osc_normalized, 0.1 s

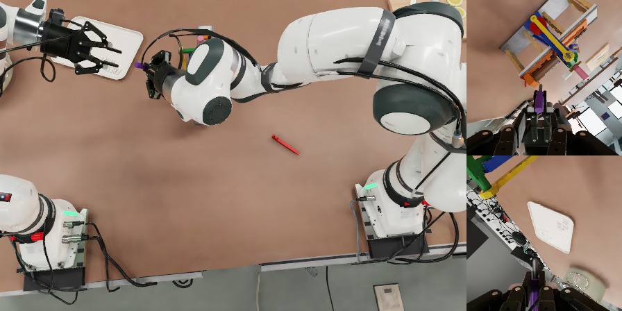R 357 171 274, 69 52 -50, -72 40 -57, 13. L 364 246 321, -9 -86 -50, 71 -41 57, 34. Camera -210 -24 1088, 33 -2 -94, -9 -100 -1

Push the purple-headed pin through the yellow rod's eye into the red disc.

[0.000, 0.000, 0.000, 0.000, 0.000, 0.000, 1.00, 0.000, 0.000, 0.000, 0.000, 0.000, 0.000, 0.23]
